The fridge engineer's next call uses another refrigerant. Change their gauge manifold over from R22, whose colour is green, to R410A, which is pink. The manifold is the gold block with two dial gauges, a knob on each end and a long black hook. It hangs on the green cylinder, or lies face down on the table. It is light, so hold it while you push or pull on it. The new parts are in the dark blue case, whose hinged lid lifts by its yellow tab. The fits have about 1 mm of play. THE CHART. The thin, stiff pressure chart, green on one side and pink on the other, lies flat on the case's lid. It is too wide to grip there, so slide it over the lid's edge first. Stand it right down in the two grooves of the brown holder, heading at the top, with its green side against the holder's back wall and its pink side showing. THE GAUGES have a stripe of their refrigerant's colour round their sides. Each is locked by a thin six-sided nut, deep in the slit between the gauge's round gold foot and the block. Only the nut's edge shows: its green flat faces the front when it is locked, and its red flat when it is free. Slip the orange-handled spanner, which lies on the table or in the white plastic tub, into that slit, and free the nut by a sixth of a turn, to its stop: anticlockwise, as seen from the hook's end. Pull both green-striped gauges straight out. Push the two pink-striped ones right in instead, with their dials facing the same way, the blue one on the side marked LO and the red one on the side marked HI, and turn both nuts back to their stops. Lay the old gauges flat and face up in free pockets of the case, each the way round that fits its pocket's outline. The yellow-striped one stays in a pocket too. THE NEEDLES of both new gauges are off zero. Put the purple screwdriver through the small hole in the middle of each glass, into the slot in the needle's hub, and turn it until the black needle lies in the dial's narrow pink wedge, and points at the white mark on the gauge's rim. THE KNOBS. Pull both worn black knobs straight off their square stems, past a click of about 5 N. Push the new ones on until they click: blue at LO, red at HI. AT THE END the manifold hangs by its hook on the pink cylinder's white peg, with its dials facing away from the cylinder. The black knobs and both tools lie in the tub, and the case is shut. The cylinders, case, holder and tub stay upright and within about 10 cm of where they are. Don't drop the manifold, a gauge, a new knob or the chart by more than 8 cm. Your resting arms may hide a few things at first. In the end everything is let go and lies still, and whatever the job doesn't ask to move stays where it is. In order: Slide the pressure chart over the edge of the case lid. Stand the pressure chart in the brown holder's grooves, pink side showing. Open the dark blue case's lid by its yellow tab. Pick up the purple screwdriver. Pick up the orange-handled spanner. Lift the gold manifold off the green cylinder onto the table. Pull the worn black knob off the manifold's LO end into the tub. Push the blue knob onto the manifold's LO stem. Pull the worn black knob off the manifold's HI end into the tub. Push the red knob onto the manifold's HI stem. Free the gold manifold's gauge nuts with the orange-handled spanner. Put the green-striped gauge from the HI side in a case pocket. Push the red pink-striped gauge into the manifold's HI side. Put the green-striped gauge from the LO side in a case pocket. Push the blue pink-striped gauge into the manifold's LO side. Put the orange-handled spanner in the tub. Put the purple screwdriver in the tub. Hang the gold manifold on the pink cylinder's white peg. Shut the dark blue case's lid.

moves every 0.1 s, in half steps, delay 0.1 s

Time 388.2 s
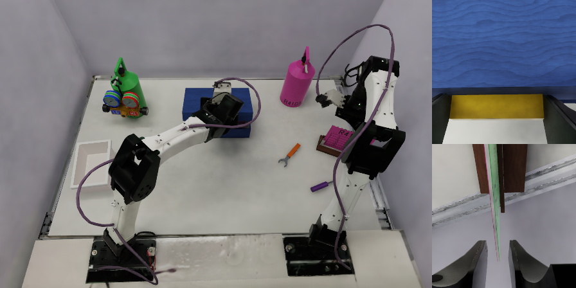C559 R620694386505600496542502591018 L501700405497557582600506499070

L502358568547494482500
L500352580551492481500
L500364574547492480500
L499354588553492481500
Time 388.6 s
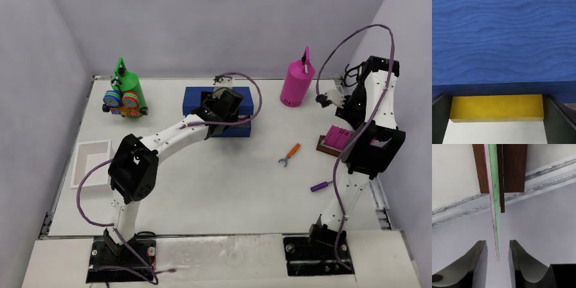C559 R620694386505600496542502591018 L501693408498551586600507498070

L498374576547492480500
L497376588549492481500
L497382598551492481500
L496384610553492481500
